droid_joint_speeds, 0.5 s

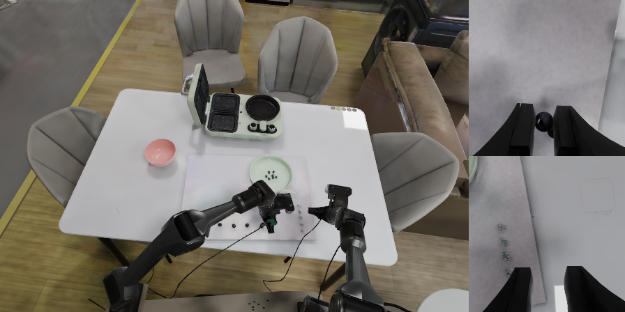R joints -14 74 -46 7 37 -11, 303 -340 145, 47 -5 -88, -11 -99 0, 23. L joints -56 138 -124 -8 67 29, 298 -152 58, 3 -24 -97, -98 -18 1, 13. Camera -99 -29 1029, 56 3 -83, 9 -100 3

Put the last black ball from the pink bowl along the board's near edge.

[0.00, 0.00, 0.00, 0.00, 0.00, 0.00, 0.74, -0.06, 0.17, -0.10, 0.02, -0.04, -0.07, 0.88]
